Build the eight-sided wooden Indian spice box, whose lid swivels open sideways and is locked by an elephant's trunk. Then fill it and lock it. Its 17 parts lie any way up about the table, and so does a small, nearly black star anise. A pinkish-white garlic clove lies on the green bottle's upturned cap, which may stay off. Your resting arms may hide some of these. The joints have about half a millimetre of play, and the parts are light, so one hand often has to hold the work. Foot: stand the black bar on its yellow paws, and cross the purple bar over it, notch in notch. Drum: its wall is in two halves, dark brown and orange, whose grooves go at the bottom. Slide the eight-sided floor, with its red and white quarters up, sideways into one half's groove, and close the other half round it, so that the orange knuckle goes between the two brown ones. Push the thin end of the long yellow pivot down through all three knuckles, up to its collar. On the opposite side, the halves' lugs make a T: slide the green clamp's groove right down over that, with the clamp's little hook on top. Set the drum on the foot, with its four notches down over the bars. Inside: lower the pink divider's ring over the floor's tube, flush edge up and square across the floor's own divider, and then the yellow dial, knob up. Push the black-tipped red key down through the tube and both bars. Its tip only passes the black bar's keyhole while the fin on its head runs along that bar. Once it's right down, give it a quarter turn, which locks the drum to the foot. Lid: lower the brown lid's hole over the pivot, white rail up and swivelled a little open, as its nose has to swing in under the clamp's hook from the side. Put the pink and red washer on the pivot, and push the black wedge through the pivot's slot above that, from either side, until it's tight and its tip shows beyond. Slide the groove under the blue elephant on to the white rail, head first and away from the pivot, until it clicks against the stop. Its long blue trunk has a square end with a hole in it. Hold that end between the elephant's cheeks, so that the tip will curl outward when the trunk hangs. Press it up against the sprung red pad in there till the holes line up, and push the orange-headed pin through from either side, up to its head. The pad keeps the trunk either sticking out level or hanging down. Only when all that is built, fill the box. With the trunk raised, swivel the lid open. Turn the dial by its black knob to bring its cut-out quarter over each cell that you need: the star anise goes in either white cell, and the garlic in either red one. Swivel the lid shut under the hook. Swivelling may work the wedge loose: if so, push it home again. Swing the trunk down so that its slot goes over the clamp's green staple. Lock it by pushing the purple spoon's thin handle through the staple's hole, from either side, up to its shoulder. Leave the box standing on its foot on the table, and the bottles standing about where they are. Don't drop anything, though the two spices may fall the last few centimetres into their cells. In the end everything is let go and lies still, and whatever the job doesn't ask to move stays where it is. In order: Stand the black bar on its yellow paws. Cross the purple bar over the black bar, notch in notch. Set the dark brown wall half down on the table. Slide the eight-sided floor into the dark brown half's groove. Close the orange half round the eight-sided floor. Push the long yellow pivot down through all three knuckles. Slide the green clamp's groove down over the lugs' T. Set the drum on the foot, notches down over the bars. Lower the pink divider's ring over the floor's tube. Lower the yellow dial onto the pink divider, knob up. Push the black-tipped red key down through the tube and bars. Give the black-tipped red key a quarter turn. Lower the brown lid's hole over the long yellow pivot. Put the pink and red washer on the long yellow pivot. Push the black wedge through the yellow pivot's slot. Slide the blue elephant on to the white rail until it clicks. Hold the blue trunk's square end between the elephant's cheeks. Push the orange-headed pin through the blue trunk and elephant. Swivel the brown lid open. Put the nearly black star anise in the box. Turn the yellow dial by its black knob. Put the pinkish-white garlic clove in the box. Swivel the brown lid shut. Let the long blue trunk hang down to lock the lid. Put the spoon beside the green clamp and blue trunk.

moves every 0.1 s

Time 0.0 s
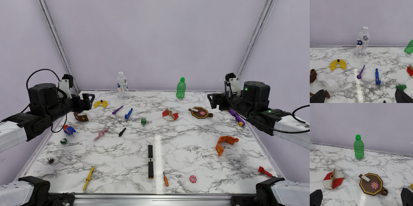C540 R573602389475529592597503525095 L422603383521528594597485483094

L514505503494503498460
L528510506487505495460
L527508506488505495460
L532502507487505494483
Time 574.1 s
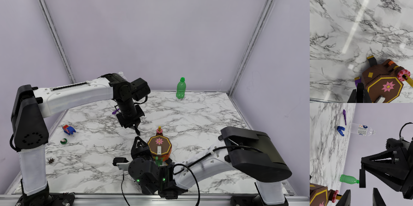C540 R484629344472510595479402504024 L479630361512598514587483546010

R503500506501503501500 L500503500
R502501505501503501500 L500503500
R503501504
R503502504
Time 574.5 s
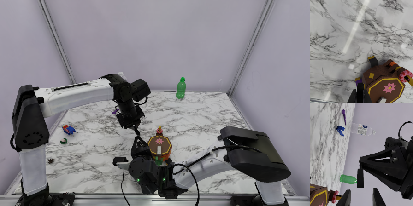C540 R484630344472510596480402504024 L479631361511598514587484546010

R503500504
R503499504
R502498502
R501498501
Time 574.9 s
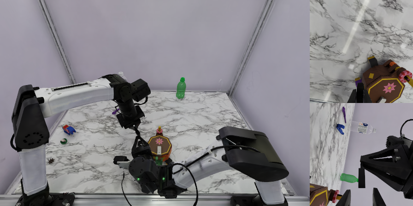C540 R485630346474509596480402504024 L479631361511598514587484546010

hold
hold
R499498500
R499498499
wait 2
R499500506499498499500
R499501511499498498500
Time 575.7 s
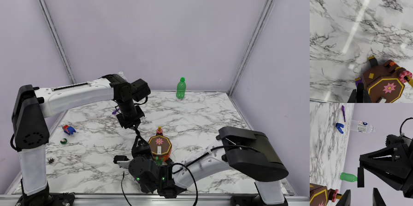C540 R485630346475509596480402504024 L479631361511598514587484546010

R499501512499497498500
R497501512499497498500
R494501509499496499500
R492501507499496500500
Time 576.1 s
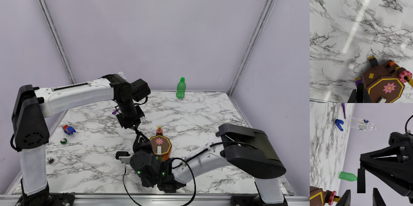C540 R486630350476509597479402504024 L479631361511598514587484546010

R491502508499496500500
R492503508499496500500
R492504508499496500500
R493503506499496500500
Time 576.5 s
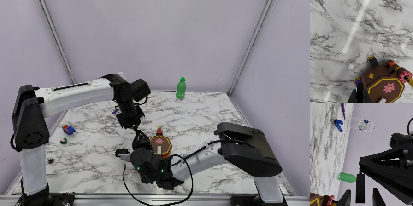C540 R485630353476510597478402504024 L479631361511598514587484546010

R493502503499496500500
R494502500499496500500
R494501499499496501500
R494501499499496501500
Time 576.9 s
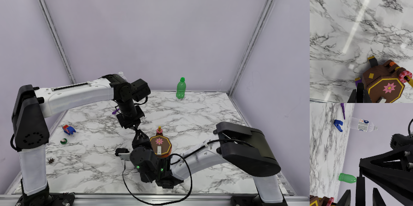C540 R485630354476510597478402504024 L479631361511598514587484546010

R494501499499496501500
R495501500499497500500
R497501500
hold
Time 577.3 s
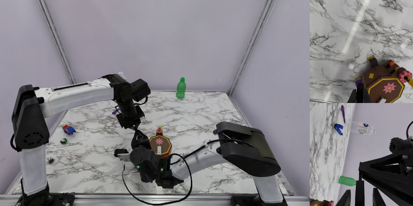C540 R483630353473510596479402504024 L479631361511598514587484546010

hold
hold
hold
R501501500500500500476
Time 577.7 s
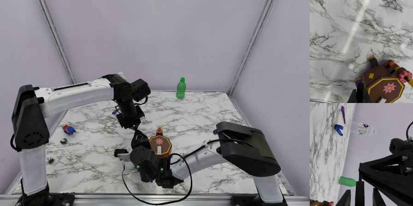C540 R483630353472510596479402505018 L479631361511598514587484546010

R501501500500500500476
R501501500500500500489
R501501500500500500492
R501501500500500500492
R501501500500500500492
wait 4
L500500500500501500522
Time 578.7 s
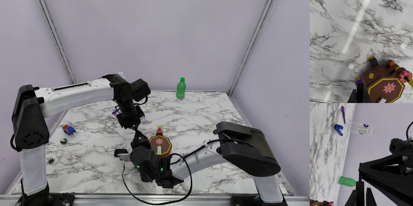C540 R483630353472510596479402504009 L479631361511598514587484546011

L500499500500501500522
L500499500500501500519
hold
hold
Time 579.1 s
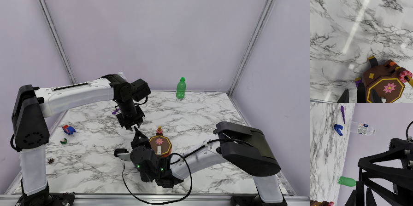C540 R483630354473510596479402504009 L479631361511598514587484546031

hold
L499499500
L499498501499499500500
L498493500
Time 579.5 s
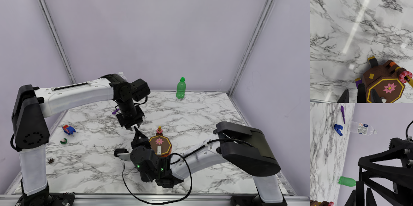C540 R483630354473510596479402504009 L479631361511598514587484546031

L498487499
L498478497
L499470497
L488473499504507499500
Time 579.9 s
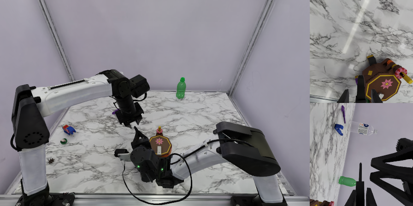C540 R483630354473510596479402504009 L478626361511598514587483546031

L477479501506514499500
L467484502509520499500
L464481503512523498500
R498485500 L470479504515525497500
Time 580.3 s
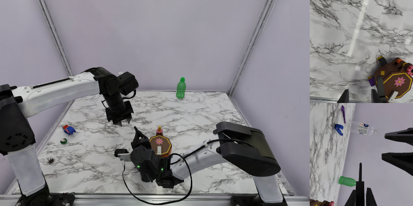C540 R483630354473510596479402505009 L467623362512598517594484531031

R496470500 L475483504516525497500
R496467500 L484488504513521498500
R496450501 L486491504512518498500
R496436503500499505492 L488492504512517498500
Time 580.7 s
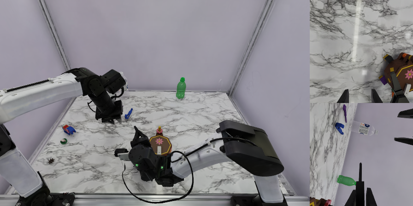C540 R483628353473512595475403505009 L460622362515596523598481512031

R497428504500499505492 L485493503512517499500
R499440504500499505492 L490491502511513498500
R502456517495495507492 L488490503513516499500
R504473529490491509492 L483493502515519500500
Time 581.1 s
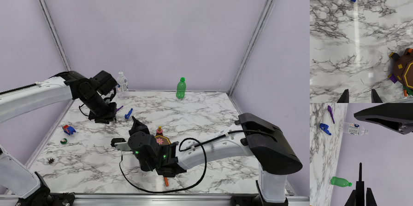C540 R482614356470513594479402506009 L454622361518594528598483497031

R506486537485487512492 L476496500517521502500
R507491538483485515492 L474495500519523502500
R506498529481484517492 L476495500520524503500
R505507521480482516492 L478498501520524504500
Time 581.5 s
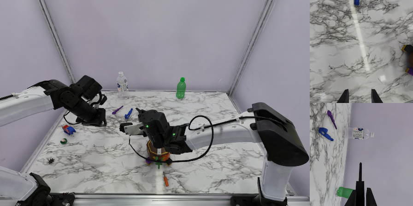C540 R487614370459523589490403520009 L443623359520591536596489476031

R505512514479482516492 L479501502520524506500
R507512512478483516492 L480503501520524507500
R509508508478484518491 L500494507512514500500
R510504506478485519492 L519484513504503493500
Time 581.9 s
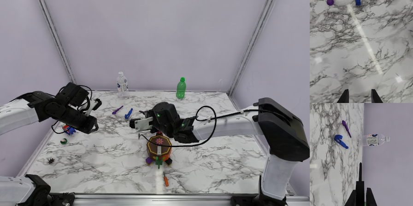C540 R491623377446535576497409540009 L436626357521588542591498459031

R511502502478486519492 L535478519496494486500
R511500499478486519491 L542474519492488483500
R513499496478487518491 L543474514489485481500
R514498494477487518491 L543476509486483481500
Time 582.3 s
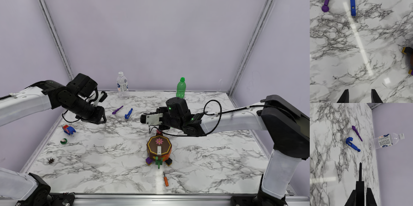C540 R498628380435542563505420559009 L445621364526589538594486470031

R515496491477488518491 L543481507484482482500
R516495489477488518491 L542484506482482483500
R517494486477488518492 L542486504482481484500
R517493484477488518491 L542486503481481485500
